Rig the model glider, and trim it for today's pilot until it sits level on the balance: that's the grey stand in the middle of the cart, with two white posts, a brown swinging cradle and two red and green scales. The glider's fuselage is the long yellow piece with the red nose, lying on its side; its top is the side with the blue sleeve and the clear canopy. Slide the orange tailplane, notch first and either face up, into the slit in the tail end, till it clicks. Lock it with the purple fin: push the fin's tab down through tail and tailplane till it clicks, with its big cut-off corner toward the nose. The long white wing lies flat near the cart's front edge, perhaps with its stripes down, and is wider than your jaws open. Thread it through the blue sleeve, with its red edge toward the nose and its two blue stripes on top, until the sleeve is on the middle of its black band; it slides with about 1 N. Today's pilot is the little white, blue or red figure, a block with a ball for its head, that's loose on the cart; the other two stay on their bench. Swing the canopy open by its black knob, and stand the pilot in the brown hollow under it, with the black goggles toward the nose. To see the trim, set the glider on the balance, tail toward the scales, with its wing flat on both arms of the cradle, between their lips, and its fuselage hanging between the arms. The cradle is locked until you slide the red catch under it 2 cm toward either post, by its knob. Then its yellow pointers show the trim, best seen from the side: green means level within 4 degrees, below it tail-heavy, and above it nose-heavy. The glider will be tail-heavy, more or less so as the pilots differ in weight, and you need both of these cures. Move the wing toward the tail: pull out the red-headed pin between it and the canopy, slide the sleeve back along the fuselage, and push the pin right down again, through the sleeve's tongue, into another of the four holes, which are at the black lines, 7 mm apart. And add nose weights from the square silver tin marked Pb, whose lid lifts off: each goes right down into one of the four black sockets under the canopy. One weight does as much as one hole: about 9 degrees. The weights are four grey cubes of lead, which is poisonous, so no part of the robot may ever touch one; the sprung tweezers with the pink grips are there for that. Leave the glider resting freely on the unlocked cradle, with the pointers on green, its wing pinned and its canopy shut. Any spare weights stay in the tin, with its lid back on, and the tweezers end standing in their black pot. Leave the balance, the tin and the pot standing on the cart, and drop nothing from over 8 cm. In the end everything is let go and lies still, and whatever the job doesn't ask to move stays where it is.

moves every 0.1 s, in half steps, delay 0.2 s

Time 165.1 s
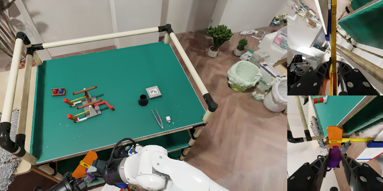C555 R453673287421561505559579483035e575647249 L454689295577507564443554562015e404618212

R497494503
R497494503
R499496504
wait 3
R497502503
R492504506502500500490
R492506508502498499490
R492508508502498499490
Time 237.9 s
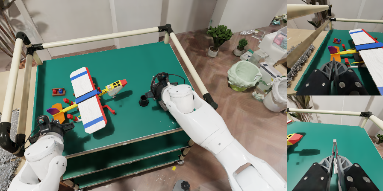C555 R512670388469561573592500539011e574631271 L412667333466558574591500541000e418637209

R500514498498500500506
hold
hold
hold
hold
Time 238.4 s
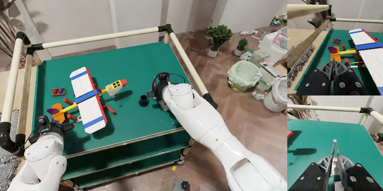C555 R512675388469562572592500540017e572630272 L412667333466558574591500541000e418637209

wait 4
R502506500
R500510500
R500514500
R498516500
R498510500
R498504500
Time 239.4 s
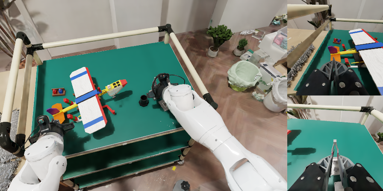C555 R512677388469562572592500539017e572630272 L412667333466558574591500541000e418637209

R498500500500500500494
R500500500500500500494
R498500500500500500495
hold
hold
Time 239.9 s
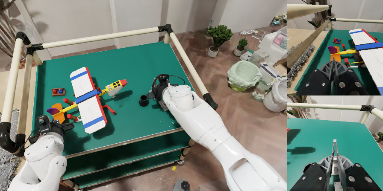C555 R512677388469562572592500540014e572630272 L412667333466558574591500541000e418637209

hold
R500500500500500500507
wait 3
R500482500500500500505
R500464500
R493446494508500500500
R488438489516500500500
